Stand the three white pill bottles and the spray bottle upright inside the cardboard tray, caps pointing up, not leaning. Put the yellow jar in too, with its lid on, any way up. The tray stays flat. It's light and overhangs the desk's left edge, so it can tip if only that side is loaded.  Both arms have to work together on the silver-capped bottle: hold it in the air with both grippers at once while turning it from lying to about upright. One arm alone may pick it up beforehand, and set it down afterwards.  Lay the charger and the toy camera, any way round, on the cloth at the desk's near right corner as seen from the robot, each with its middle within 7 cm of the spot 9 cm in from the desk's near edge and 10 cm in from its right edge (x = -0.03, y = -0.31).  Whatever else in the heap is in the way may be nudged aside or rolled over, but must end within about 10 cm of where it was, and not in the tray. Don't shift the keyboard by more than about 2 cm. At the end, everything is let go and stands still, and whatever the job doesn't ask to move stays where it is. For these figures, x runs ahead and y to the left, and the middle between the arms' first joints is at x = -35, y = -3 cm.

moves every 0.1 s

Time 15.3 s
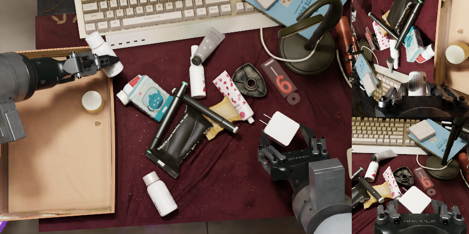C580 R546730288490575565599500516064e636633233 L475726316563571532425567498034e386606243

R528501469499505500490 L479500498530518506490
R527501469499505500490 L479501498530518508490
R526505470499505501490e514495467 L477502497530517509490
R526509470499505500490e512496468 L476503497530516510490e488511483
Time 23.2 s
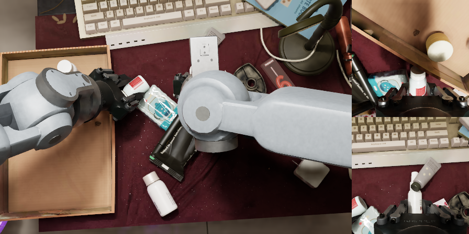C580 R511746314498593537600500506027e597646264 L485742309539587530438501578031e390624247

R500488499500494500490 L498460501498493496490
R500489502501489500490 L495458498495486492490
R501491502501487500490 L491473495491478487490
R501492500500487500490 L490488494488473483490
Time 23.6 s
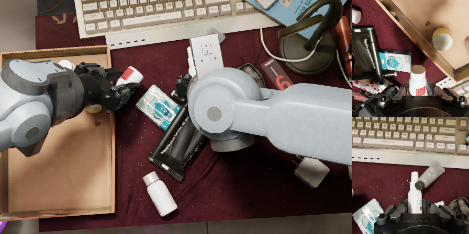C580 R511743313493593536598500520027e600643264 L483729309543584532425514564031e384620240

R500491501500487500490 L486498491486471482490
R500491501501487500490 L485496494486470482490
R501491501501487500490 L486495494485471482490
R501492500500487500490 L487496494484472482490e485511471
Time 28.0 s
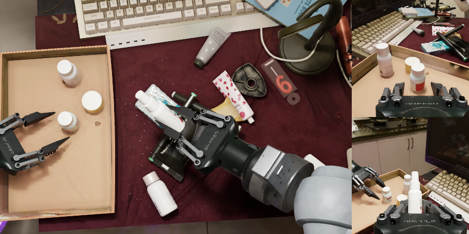C580 R495709290427546551557499582027e630632242 L450738291573551545552500415052e368632203

L488451492
L511445495491497493500
L532450494480494488500
L547454493475493485500
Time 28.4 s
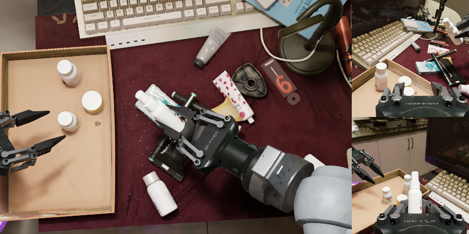C580 R495709290427546551557500582027e630632242 L455719289576551540557477421052e366623196

L548459493472491485500
L549463492471491485500
L550462494472492484500e503512507
L553470496474492485500e505520513
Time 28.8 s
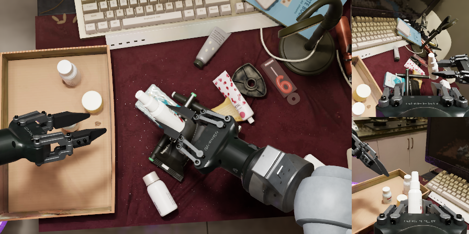C580 R495709290427546551557500582027e630632242 L474704287582548531557435449052e366626199

L555479499476492487500
L554501503487497493500
L550519511497500498500
L533519509
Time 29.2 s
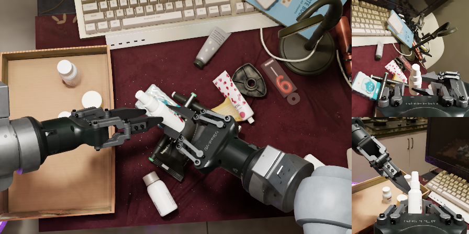C580 R495709290427546551557500582027e630632242 L495705289585545527553423463052e371636209

L516512505
L506506504
L506504502
L503503501
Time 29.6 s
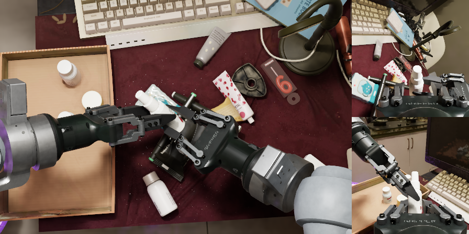C580 R495709290427546551557500582027e630632242 L498707291585545527553423463052e373640212

L501502500
hold
hold
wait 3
L499501501500500500460
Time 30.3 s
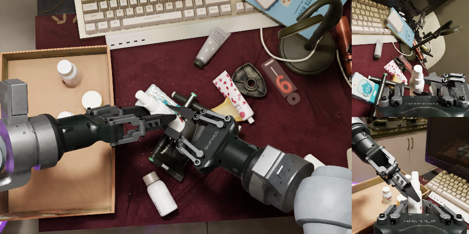C580 R495709290427546551557500582027e630632242 L498708291585546527553423464046e373640212

L497501503500500500460
L498500502500500500460
L499500501500500500474
L499500501500500500474
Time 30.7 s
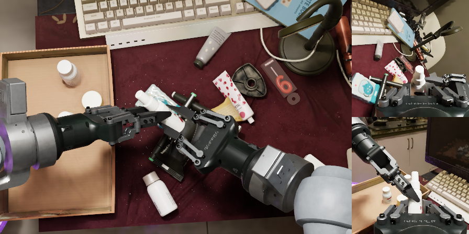C580 R495709290427546551557500582027e630632242 L498708291585545527553423464027e373640212

L499500501501500500474
hold
hold
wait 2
R500500499500500500525
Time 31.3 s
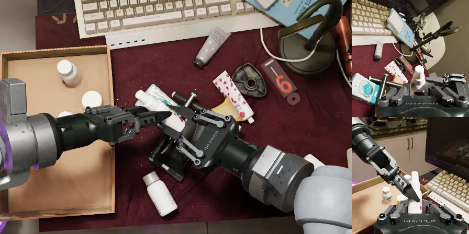C580 R495709290427546551557500582028e630632242 L498708291585545527552423463027e373640212

R500500499500500500525
R500500500500500500522
R501501500500500500507
hold
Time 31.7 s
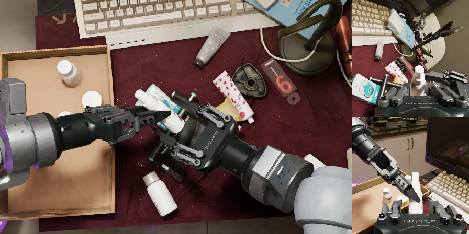C580 R495709290427546551557500582050e631631241 L498708292585545527553423463027e373640212

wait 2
R507497495
R513493491
R519491482497502498500
R521491475494503497500
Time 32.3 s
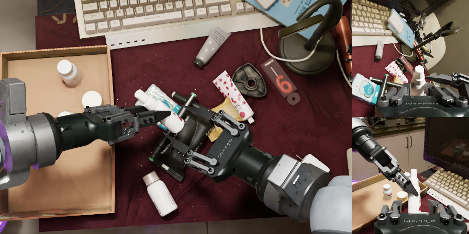C580 R501707286429548551559501581050e634629237 L498708292585545527553423463027e373639212

R510501471488505493500 L492503497504503505490
R500512472483508489500 L482507494509505510490
R490512471483507489500e483516522 L471511491515507516490
R489512471483507490500e479521525 L465513487519509519490
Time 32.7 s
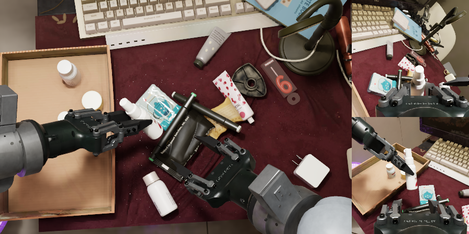C580 R504712275445570545569509572050e631630240 L488712289578556529562442447027e370635208

R489514470482508490500 L462514486521509521490
R490514471482507489500 L461515484521510522490
R490514472483507489500 L461516483521511522490
R491515474483508489500 L460517484522510523490
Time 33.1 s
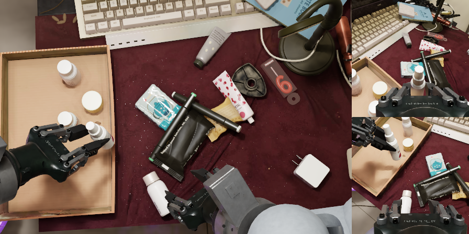C580 R502719262463589529580514559050e619637252 L470720284561569539565486425027e366626199

R490520476483508490500e462523524 L474534487514507515490
R490525479484507490500e462523520 L489550490507504507490
R491529488490505493500 L494542496503501503490
R492529498496503497500 L496524498
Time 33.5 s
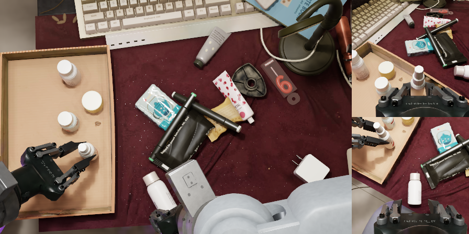C580 R498727255475596515586514550050e606644260 L465734280556571543561500421027e366628198

R497525499497501498500 L499509503
R498519499 L500506501e501507499
R499509500 L500503500e501506497
R501504498
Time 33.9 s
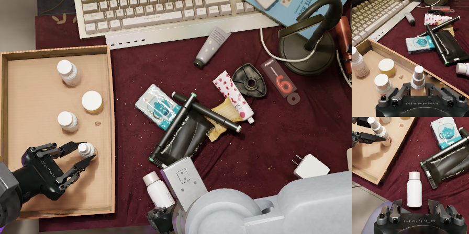C580 R497734255477596513587514548050e604647260 L464737280555571544562500421027e367630198

R500502498
R500502498
R500502498
hold
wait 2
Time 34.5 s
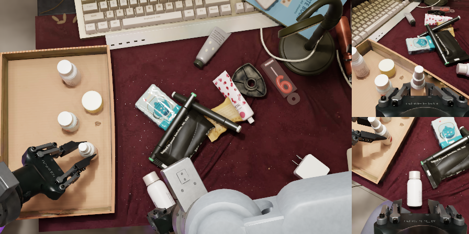C580 R497735255477596513586514548050e604648260 L465737280555571544562501421027e367630198

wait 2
R499505501 L500500500500500500517
R498511501 L500500500500500500517
R497516501 L495492496500500500515
R497518501 L490485492500500500505
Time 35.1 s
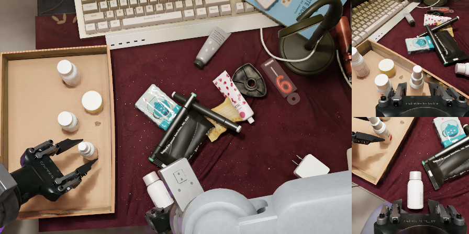C580 R496738255477596513586514549050e603649259 L464736280556571544561500421042e367629197

R497517502 L487472491
R498516502 L488461491
R498512502 L493459495
R499509501 L499463497
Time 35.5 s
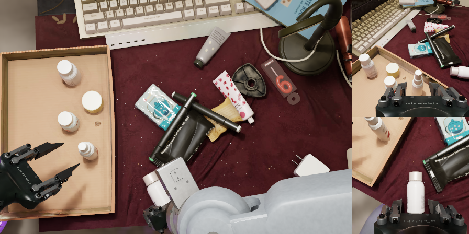C580 R495745256477596513586514548050e601652259 L459721276555571544562500421043e364617189

R499504501 L503472499
L501480499
L501490499
L500496500
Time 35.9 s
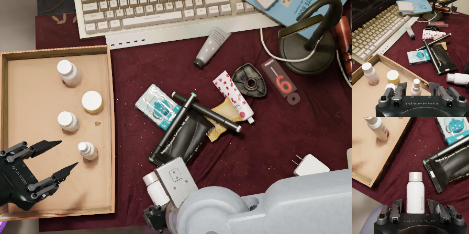C580 R495746256477597513586514548050e601652259 L459715276555571544562501421043e364614186

hold
hold
R500500500501500500460 L504497501494499495513
R500500500501500500460 L507496503489498490513
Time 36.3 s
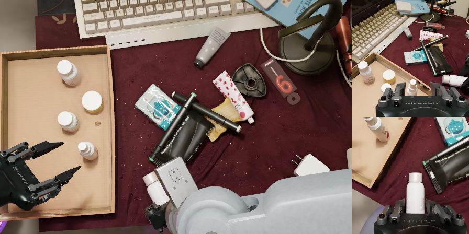C580 R495746257477596513586514548038e601652259 L461714275559570540562492422050e364615187

R500488499500500500461 L510495509485497485509
R500476498500500500467 L512496510480496481500
R500460508501497500467 L513495513478496479500
R503452514502495499467 L512495514477496479500
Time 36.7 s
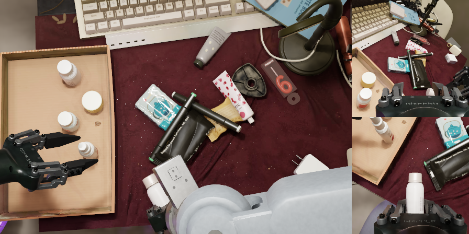C580 R496736256478597512585513550035e602647261 L469711278578559522556451433055e366623195

R506452531504491498490 L512495514476495479500
R509457539505486497490 L512496514476495478500
R512460548506486496490 L513497513476495478500
R513461549505486496490e505447511 L513499511475495478500
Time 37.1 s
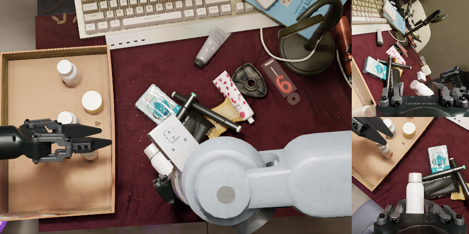C580 R499721268480597512575507565035e604635265 L475707282592538511539419456055e369633204

R511465544505488497490e500430512 L513499510475495478500
R513469541505490496490 L513500510475495478500
R511479529504492496490 L522500510477496480500
R510484525504495496490 L531501510479496482500
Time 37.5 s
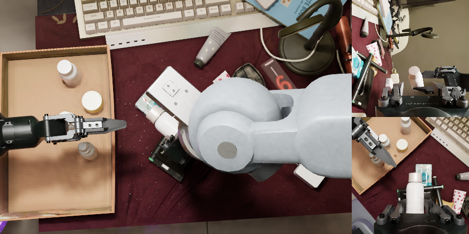C580 R502709282481597513564502577035e601604269 L485703286599505510506400493055e377646214

R506493511502498498490e487460500 L543502507488498490500
R503496507 L549505503497500498500e516510523
R503499503 L536499502e511502519
Re490479500 L521501498
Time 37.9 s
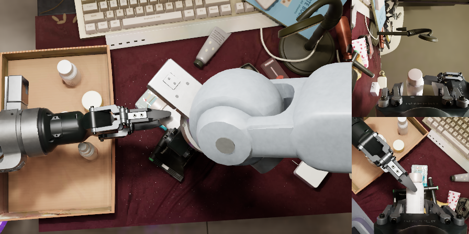C580 R503708284482597514563501577035e598595269 L500704288599500510500400500055e382651222

Re486473499 L509504500
R502498502 L508501500
L504501500e501494508
Re496493500 L502501499e501493508
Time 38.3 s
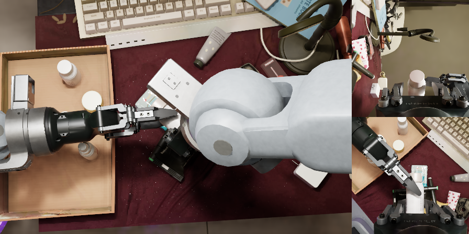C580 R503708285482597514563500578035e595589268 L502704289599500511500400500055e383650224

Re496493499 L501501498
L501501498
hold
hold
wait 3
